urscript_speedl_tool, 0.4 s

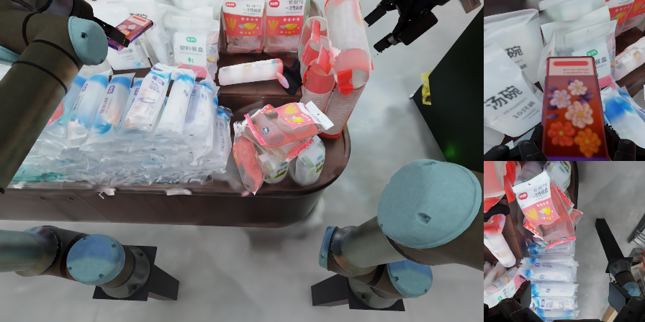R 279 362 522, -57 82 2, -3 0 -100, 87. L -337 481 666, 28 83 49, 87 0 -50, 67. Camera 1046, 1 86 50, 100 -1 0

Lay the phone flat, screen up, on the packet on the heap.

speedl(in_tool([0.000, 0.000, 0.000, 0.00, 0.00, 0.00]), a=5) # right
rq_move(0) # right
speedl(in_tool([-0.207, -0.223, -0.108, 0.44, 0.02, -0.61]), a=5) # left
rq_move(177) # left
